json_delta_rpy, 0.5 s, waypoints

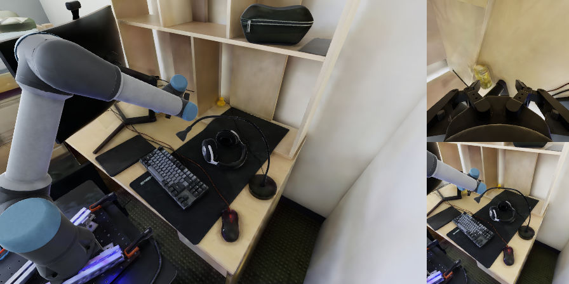R 689 298 107, 14 60 -79, -74 -47 -48, 85. Camera 116 -495 697, 58 47 -66, 63 -78 0

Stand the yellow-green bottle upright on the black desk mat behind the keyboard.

{"arm": {"position": {"x": 38.2, "y": 20.8, "z": -18.4}, "rotation": {"roll": 1.3, "pitch": 2.7, "yaw": 4.0}}}
